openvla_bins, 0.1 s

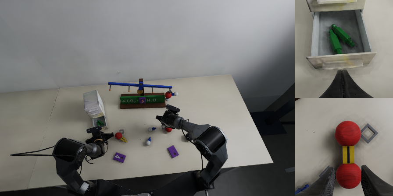R 141 160 983, 18 27 95, 90 34 -27, 35. L -299 224 1004, -20 -22 95, 96 -25 15, 0. Camera 983, -3 -56 -83

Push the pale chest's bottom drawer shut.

128 128 128 128 128 128 87 128 128 128 128 128 128 0
